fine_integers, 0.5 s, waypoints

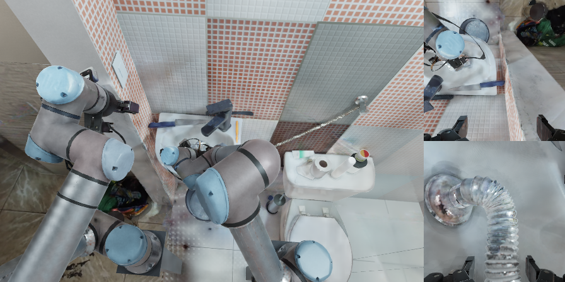R 448 65 -44, 38 -47 -79, 39 -70 60, 68. L 372 343 421, 46 -1 -89, 0 100 -1, 88. Camera -85 19 1069, 49 3 -87, 8 -100 0
44752,6548,-4448,24272,6765,3354,6758,37243,34343,42146,22,26588,-87,8759

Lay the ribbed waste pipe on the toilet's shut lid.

44988,6311,-4763,24279,6732,3351,6786,37243,34344,42147,21,26588,-86,8760
